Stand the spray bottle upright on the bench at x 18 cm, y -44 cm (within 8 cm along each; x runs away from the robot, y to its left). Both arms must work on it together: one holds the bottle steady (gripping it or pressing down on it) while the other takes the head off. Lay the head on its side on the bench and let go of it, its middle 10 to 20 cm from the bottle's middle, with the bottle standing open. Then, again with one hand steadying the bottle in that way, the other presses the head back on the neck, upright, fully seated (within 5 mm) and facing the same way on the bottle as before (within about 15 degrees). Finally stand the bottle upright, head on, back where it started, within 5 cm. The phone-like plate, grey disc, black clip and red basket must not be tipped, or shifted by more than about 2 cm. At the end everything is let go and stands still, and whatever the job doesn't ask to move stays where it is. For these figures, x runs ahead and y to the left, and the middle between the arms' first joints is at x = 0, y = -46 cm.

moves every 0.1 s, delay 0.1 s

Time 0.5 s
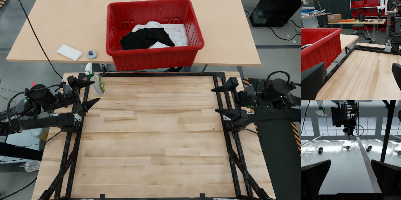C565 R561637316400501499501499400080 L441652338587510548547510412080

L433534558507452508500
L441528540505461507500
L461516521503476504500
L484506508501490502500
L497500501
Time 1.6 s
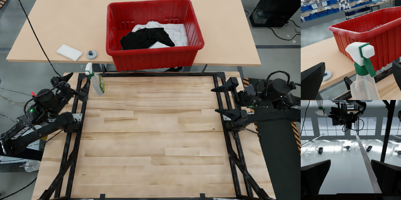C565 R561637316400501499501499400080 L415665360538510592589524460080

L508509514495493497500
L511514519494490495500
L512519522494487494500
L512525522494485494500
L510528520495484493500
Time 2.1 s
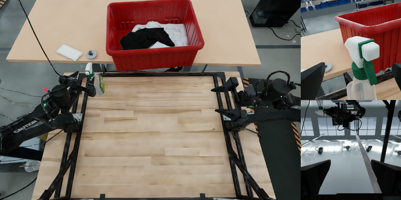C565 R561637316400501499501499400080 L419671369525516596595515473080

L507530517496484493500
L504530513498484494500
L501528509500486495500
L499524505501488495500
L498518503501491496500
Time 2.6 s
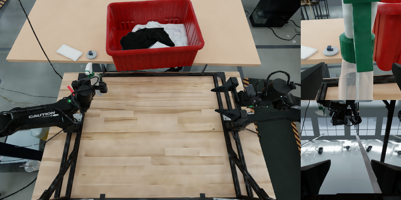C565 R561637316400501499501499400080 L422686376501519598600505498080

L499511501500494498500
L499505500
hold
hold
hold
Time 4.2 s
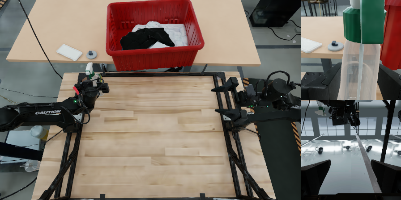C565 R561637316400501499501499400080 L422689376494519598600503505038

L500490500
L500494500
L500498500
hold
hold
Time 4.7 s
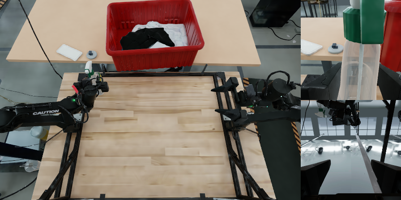C565 R561637316400501499501499400080 L422687376495519598600503505038

L505500500500502500490
L519500500499508499490
L538500499498516499490
L557499496497523499490
L571499491497529500490
L579498484498533500490
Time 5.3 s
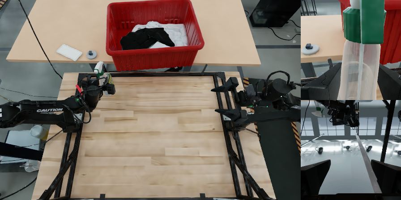C565 R561637316400501499501499400080 L439687375519522596598501481038

L583498475499536499490
L582497467500536499490
L576497461501535499490
L566498460503532499490
L553498461503527498490
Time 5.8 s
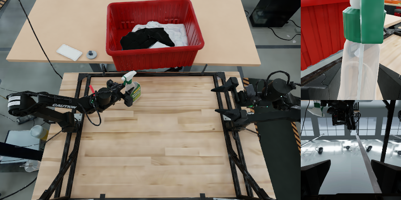C565 R561637316400501499501499400080 L478688360570524568570500428038

L539498468503520498490
L523498480502513499490
L509499493501505499490
L502499499
hold
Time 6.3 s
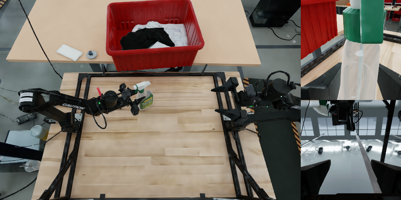C565 R561637316400501499501499400080 L492687350585520548549501413038

hold
hold
R500500500500500500474 L500502499
R500500500500500500474 L500504500
R500500500500500500483 L500505500
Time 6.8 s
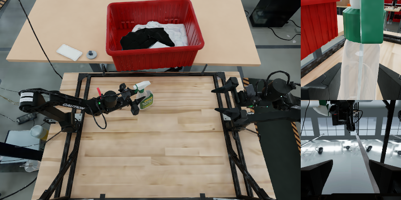C565 R561637316400501499501499400057 L491688350585520549549501413038

L500505500
L500502500
L500503500
L500503500
L500505500
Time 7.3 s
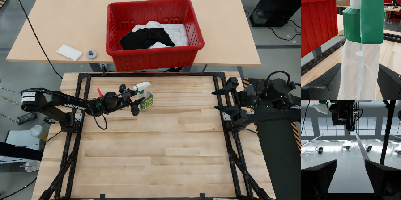C565 R561637316400501499501499400055 L491689350585520549549501413038

L500505500
L500504500
L500503500
L500503500
L500502500
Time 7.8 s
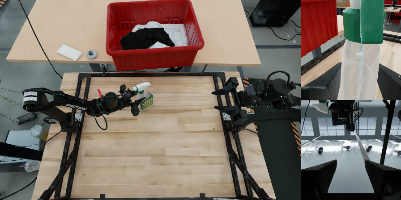C565 R561637316400501499501499400055 L492690350585519549549500413038

L500502500
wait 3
R498500501
R493499502500501500500
R485499504500503500500
R477500506500505500500
R470501509500506500500
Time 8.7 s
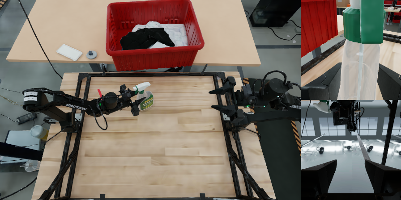C565 R556636317400501503497499400055 L492690350585519549549500413038

R463503510500507500500
R459506512500508500500
R456510513500509500500
R455515514501509500500
R453520514501510500500
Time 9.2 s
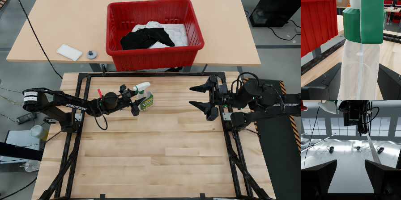C565 R537640322401502515485500401055 L492690350585519549549500413038

R453526514500511499500
R457528514500511500500
R460533514500511500500
R464537514500511500500
R469540514500511500500
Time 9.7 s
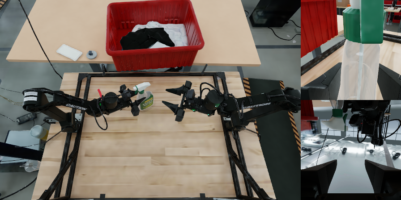C565 R515655329406503533467501406055 L492690350585519549550500413038

R474542513501510500500
R480542511500510500500
R485541510500509500500
R489539509500508500500
R493535508500507500500
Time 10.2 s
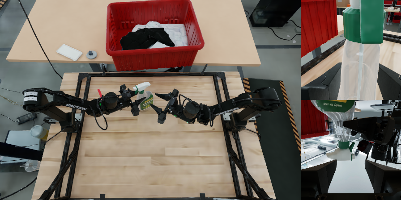C565 R503677335413503550450502413055 L492690350585519549550500413038

R497531508500507500500
R499524506501506500500
R500519504500504500500
R500511502
R500505501
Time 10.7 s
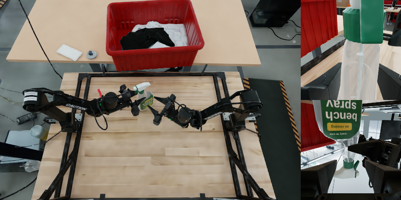C565 R502688338418502557443502418055 L492690350585519549550500413038

R500502501
hold
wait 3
R496498502
R484489509
R472478519
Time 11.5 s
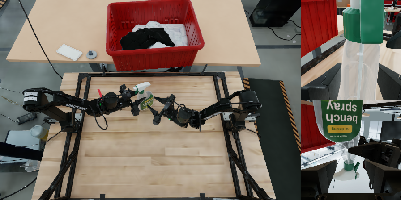C565 R501688339418502557443502418055 L492690350585519549550500413038

R468470524499500499500
R472471524
R482479518
R493490508
R498498502
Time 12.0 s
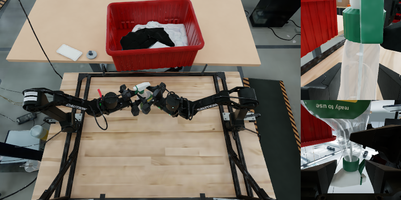C565 R489677349418504557443502418055 L492690350585519549550500413038

hold
hold
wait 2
R500499500500500500460
R500500499500500500460
R500500500500500500460
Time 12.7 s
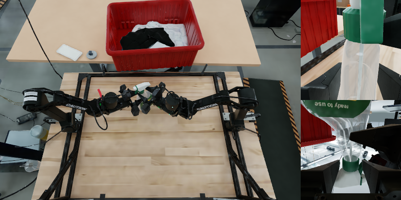C565 R489677349418504557443502418037 L492690350585519549550500413038

R500500500500500500465
R500500500500500500465
R500500500500500500465
R500497500
R500494500
R500490500
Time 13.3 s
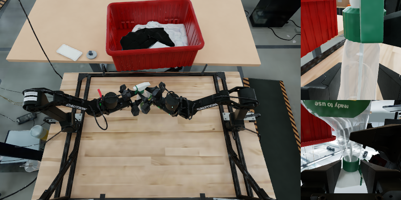C565 R488676349418504557443502418036 L492690350585519549550500413038

R500488500
R500492500
R500497500
hold
hold
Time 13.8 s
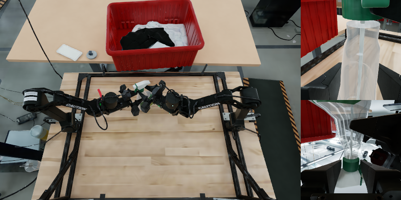C565 R488673349418504557443502418036 L492690350585519549550500413038

hold
R502485500500500503490
R507447500499500509490
R518405499498500516490
R533382498498499520490
R541391498499499519490
R534426498499499513490
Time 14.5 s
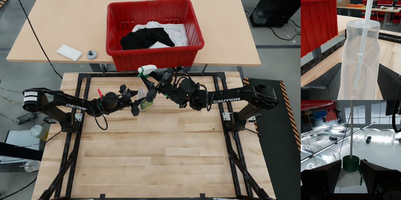C565 R499630348419484557445485418036 L492690350585519549550500413038

R516470499499500505490
R503494500
hold
hold
hold
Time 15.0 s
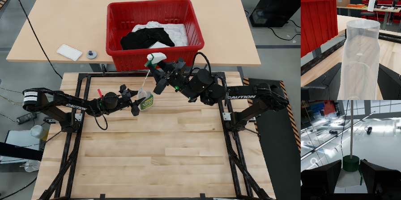C565 R502622348420481556446482418036 L492690350585519549550500413038

hold
R505497508499500501490
R517488527496499503490
R533478546491498504490
R548472553487497505490
R557474547486497506490
R554481535487498505490
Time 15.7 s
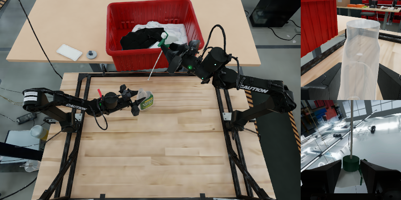C565 R517613367420485558449468420036 L492690350585519549550500413038

R536487517491498503490
R515495506496499501490
R503499500
hold
hold
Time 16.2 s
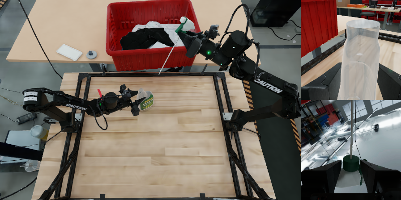C565 R530609374419487558452457424036 L492690350585519549550500413038

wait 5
R492514503496498497490
R473553509485495490490
R456605514470491480490
R453653510456490473490
R474604503470494482490
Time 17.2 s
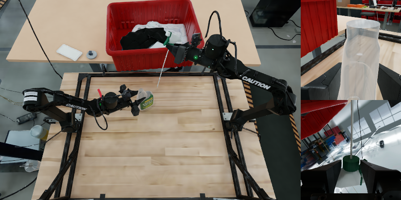C565 R519637377416518551448446433036 L492690350585519549550500413038

R487613494465497480490
R500645482451499473490
R504610484462501479490
R519601474462504477490
R527598466460508476490
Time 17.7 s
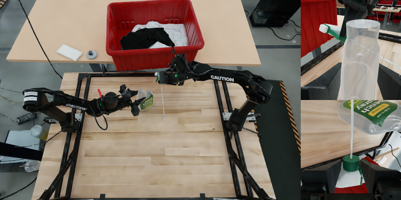C565 R516697372433573517426438474036 L492690350585519549550500413038

R536600459457510474490
R528560470472508482490
R509519489490503494490
R502504497497501499490
hold
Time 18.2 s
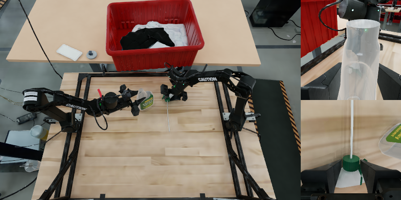C565 R528727359457589485410458509036 L492690350585519549550500413038

hold
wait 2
R500503500
R500505500
R500505500
R500504500
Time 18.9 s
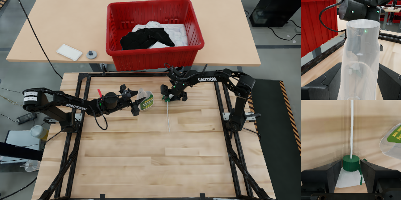C565 R528728359457589485410458509036 L492690350585519549550500413038

R500503500
R500502500
R501502500500500499514 L500500500500500501523
R501502500500500499510 L500501500500500501523
R501502500500500500508 L500501499500500500521
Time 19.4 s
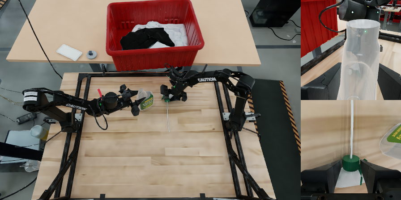C565 R528729359456589485410457509041 L492691350585520549550501413048

L499500499500500500505
R501502499 L500497500
L500498500
hold
R502498500
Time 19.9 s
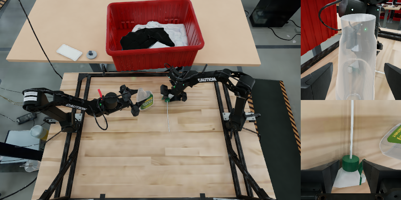C565 R527729359456588485410457509045 L491691350585521549549501413061

R503496500
R502497501
R502496501
R501493501
R501493502
R501493501
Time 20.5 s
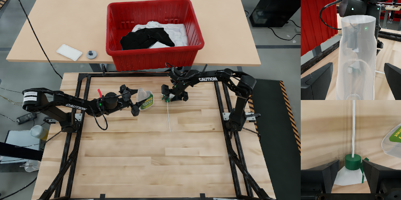C565 R530728359458589485409459509045 L491691350585520549549501413061

R500494501
R499494501
R500494502
R500493502
R500493501
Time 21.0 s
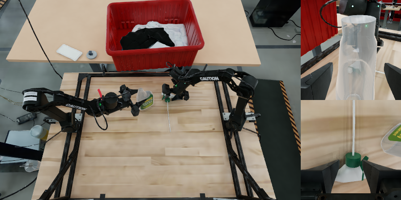C565 R531726359458589485409459509045 L491691350585520549549501413061

R500493501
R500493501
R500493501
R500493502
R500495502
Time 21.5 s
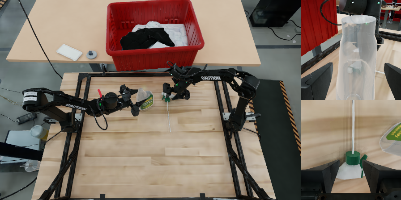C565 R531724359458589485409459509045 L491691350585520549549501413061

R499497501
R498497501
R499497501
R499497501
R498497500
R498498500
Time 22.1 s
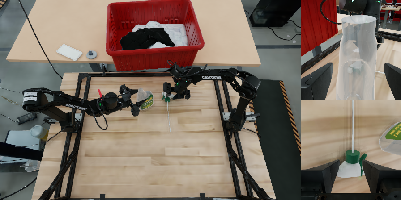C565 R532723360457589485410458509045 L491691350585520549549501413061

hold
hold
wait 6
R497508500
R490522498
R489525496
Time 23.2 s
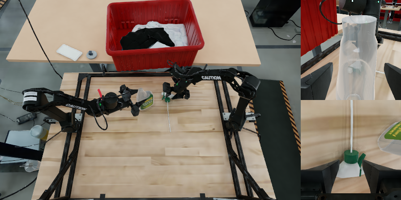C565 R530725360456589485410457508045 L491691350585520549549501413061

R494515496
R499503499
R501503499
R502503499
R502503499
R501503499
R502504499
R502503499
R502503499
R502503499
R501503499
R502503499
R501503500
R502503499
R501502499
R501503499 L500498500
R501503499 L501498500
R501503499500500499460 L500498500500500500460
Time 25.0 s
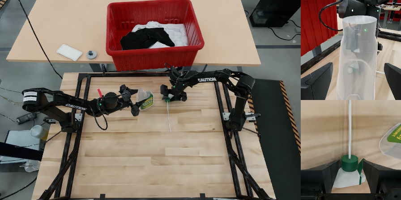C565 R527729359455588485411456509045 L491691350585520549549501413061

R502503499500500499460 L500499500500500500460
R501502499500500499465 L500500500500500500460
R501502500500500499465 L500500500500500500462
R501501500500500499465 L500500500500500500462
L500500500500500500462
